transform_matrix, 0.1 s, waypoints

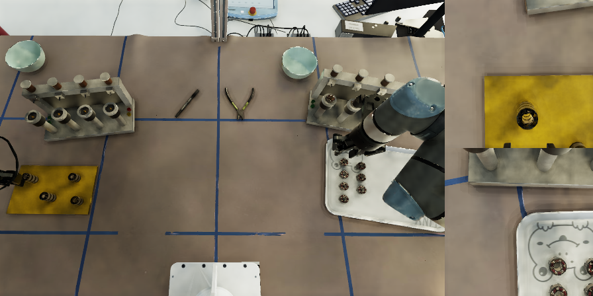R 430 -389 115, 0 -1 -100, -20 -98 1, 39. L 349 604 84, 0 0 -100, -2 -100 0, 39. Camera 186 -21 802, 35 0 -93, 0 -100 0
right matrix: 0.980 -0.198 0.000 0.430 -0.198 -0.980 -0.006 -0.389 0.001 0.006 -1.000 0.115; gripper: 0.039
left matrix: 1.000 -0.017 0.002 0.349 -0.017 -1.000 0.005 0.604 0.002 -0.005 -1.000 0.084; gripper: 0.039

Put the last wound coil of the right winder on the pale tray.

right matrix: 0.983 -0.183 -0.001 0.530 -0.183 -0.983 -0.003 -0.370 0.000 0.003 -1.000 0.155
left matrix: 1.000 -0.005 -0.001 0.350 -0.005 -1.000 0.005 0.604 -0.001 -0.005 -1.000 0.084
